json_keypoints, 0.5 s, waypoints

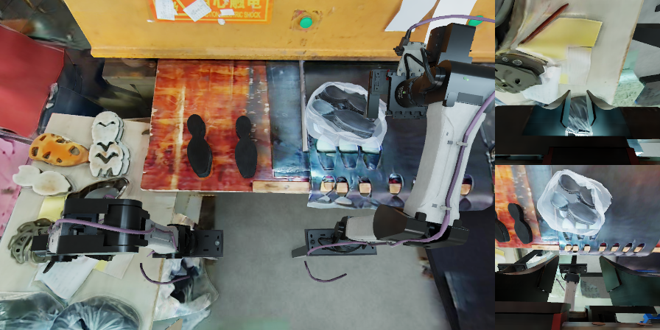R 270 -276 449, 47 0 -88, -2 -100 -1, 87. L -13 480 118, 16 -2 -99, -26 -97 -2, 32. Camera -73 60 1051, 34 -1 -94, -1 -100 1
{"right": {"points": [214.0, -276.0, 555.4, 271.1, -222.3, 450.1, 269.1, -329.2, 448.7]}, "left": {"points": [-33.1, 482.2, 236.8, -20.2, 454.3, 117.9, -6.6, 504.8, 119.1]}}

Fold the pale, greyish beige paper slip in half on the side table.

{"left": {"points": [-33.9, 478.1, 235.5, -21.1, 447.0, 117.4, -7.5, 496.9, 117.1]}}
